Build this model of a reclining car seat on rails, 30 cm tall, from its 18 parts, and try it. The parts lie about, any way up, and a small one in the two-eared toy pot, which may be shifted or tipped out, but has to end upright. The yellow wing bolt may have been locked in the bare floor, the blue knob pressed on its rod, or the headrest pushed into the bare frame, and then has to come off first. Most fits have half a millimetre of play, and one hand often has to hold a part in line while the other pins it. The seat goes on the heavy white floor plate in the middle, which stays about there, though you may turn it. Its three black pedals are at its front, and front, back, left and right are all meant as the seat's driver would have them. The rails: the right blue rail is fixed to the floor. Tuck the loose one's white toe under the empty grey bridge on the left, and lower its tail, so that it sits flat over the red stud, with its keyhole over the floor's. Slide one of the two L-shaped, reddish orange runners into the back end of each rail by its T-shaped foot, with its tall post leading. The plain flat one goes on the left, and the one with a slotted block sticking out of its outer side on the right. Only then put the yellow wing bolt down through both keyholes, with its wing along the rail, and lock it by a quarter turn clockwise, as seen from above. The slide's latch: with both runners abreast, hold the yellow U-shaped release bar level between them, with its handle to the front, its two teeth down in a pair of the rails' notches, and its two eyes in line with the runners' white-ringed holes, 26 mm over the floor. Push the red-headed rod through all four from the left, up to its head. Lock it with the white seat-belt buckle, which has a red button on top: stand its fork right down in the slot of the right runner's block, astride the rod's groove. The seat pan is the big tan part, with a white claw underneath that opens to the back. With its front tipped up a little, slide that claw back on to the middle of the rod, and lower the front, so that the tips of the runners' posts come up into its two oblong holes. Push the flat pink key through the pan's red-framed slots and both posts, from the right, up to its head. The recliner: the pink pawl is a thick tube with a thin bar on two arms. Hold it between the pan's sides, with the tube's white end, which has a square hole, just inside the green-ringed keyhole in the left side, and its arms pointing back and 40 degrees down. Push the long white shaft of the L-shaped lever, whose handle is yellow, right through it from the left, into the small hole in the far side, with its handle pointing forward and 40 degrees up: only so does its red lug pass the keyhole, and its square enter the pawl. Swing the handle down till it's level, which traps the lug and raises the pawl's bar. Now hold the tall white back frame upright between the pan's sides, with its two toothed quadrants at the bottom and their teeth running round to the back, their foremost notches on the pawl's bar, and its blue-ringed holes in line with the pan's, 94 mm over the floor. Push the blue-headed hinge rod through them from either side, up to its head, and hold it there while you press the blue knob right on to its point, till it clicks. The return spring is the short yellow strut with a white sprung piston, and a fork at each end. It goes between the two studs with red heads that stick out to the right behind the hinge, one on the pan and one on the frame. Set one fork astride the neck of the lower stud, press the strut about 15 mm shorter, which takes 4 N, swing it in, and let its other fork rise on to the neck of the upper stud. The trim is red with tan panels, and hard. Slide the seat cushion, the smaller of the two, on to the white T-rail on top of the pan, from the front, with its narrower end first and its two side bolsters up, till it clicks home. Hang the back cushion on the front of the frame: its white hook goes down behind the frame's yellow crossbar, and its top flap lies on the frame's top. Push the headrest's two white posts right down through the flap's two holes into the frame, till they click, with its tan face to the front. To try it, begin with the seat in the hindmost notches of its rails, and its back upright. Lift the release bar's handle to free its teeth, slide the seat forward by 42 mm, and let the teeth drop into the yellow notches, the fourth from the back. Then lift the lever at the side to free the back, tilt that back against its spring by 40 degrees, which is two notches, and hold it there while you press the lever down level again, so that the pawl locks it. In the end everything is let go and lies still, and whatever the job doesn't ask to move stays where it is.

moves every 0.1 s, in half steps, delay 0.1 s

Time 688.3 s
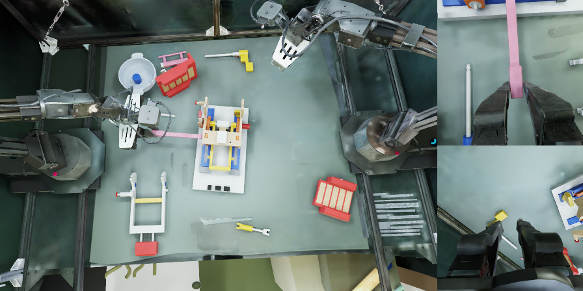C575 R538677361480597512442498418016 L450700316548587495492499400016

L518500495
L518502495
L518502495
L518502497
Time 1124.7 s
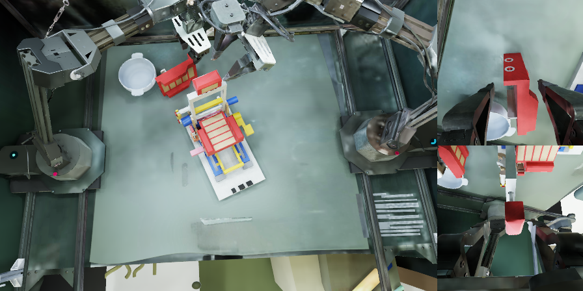C575 R496639333439573470542498409049 L474690376499600498555499417055

R487490487 L502480502
R487490487 L502480502
R487490487 L500482502
R487490487 L500482502
R487490485 L502482502
R487490487 L502482502
R487490487 L500484502
R489490487 L500482502
R487490487 L500482502
R489490487 L500484502
R489490487 L500484502
R487490485 L500486502
R489492487 L502488500
R487490487 L502488500
R487490485 L500488500
R487490485 L502488500
R489490487 L500488500
R487490487 L502488500
R487490485 L500488500
R487490485 L500488500
R487490485 L500488500
R487490485 L500490500
R487490487 L500490500
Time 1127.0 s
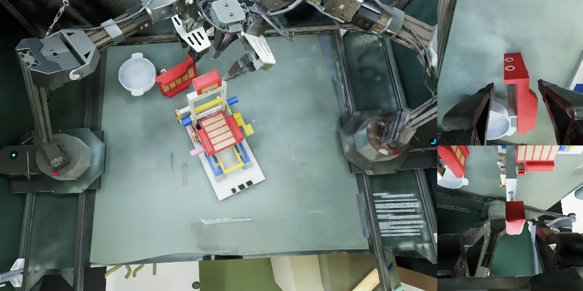C575 R496639333439573470542498409049 L474688376499600499555499417055

R487490485 L500492500
R487490485 L500496500
R487490485
R487490485
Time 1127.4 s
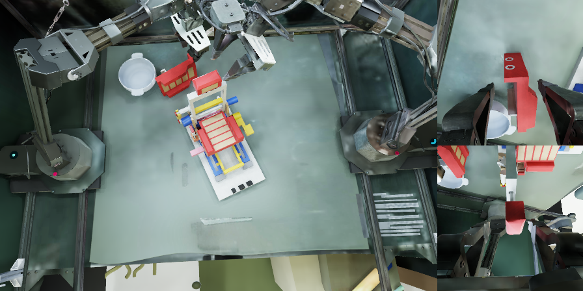C575 R496639333439573470542498409049 L474688376500600499555499417055

R483494485 L500510500498500504500
R477498483496498504500 L498520500496500506500
R473502478496498504500 L500536498493500510500
R471504476494498504500 L498550498491500511500
R468506472494496506500 L500556496491500511500
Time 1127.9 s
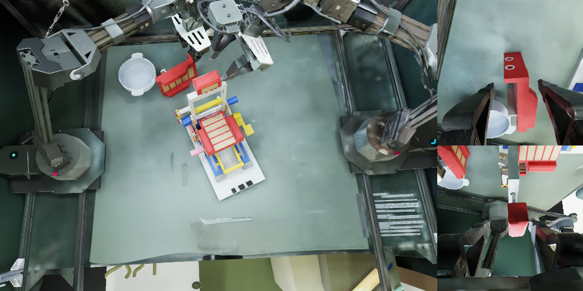C575 R494640333438573471541498409049 L474690376497600497555499417055

R468510470494496504500 L500556494493500512500
R468514468496496504500 L498552496493500512500
R468518466496494502500 L498546498493500512500
R468522464496494500500 L500544498493500510500
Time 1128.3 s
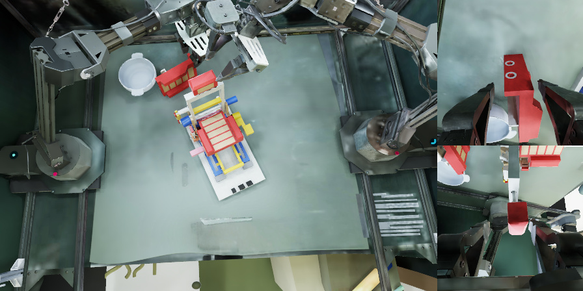C575 R491642332437572470541498409049 L474697376492599493555499417055

R476514468496494500500 L500540496496500508500
R482504475496496502500 L502530498496500506500
R483502477 L500528498496500506500
R481502477 L500530496496500508500
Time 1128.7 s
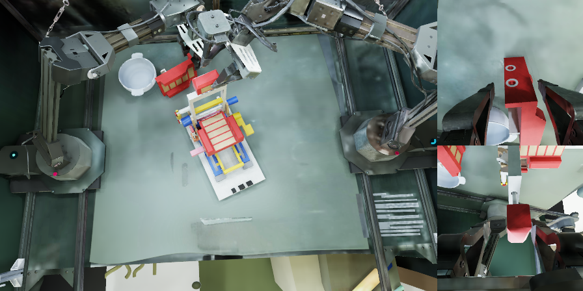C575 R489644331438572470542498409049 L474700376490599492555499417055

R482502475496496504500 L498532496496500508500
R482502475496496504500 L500532496496500508500
R482504473496496504500 L500532496498500508500
R484504473 L500526496498500506500
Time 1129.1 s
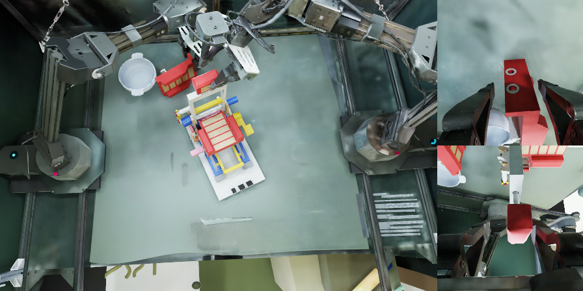C575 R488645331437572470542498409049 L474703376488599490555499417055

R488502473496496502500 L500518496
R490500475 L502516496
R489500477 L502516494
R489502477 L502516494
R489500477 L502516494
R489500477 L500516494
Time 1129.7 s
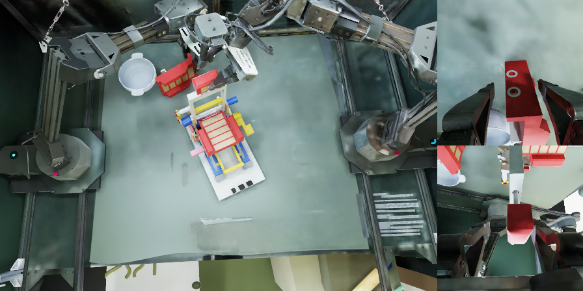C575 R488646330438572469542498409049 L474703376487599490555499417055

R491498481 L500516494
R495496488 L500516494
R496494496 L500516494
R498496500 L500514494
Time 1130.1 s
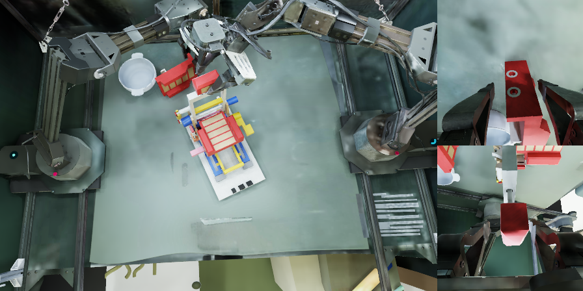C575 R487646328438572468544497410049 L474703376487599490555499417055

R498494500 L500516494
R496496498 L500516494
R498496500 L502512494
R498494500 L502506494
